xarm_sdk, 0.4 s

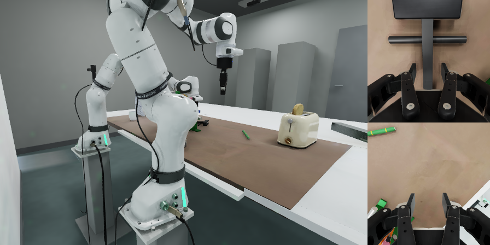R 402 -311 272, 0 0 -100, -82 -57 0, 48. L 624 139 16, 2 -4 -100, -84 -55 0, 47. Camera -346 -914 327, 62 75 -22, 77 -64 0
right.set_servo_cartesian([402.1, -310.8, 272.4, -179.8, 0.0, -55.0])
right.set_gripper_position(470)
left.set_servo_cartesian([623.8, 139.0, 16.3, 179.9, -2.7, -56.7])
left.set_gripper_position(457)

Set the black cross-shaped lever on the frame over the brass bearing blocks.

right.set_servo_cartesian([402.1, -310.6, 272.4, -179.7, 0.1, -55.1])
left.set_servo_cartesian([629.0, 135.7, 13.2, 180.0, -2.8, -56.6])
left.set_gripper_position(462)
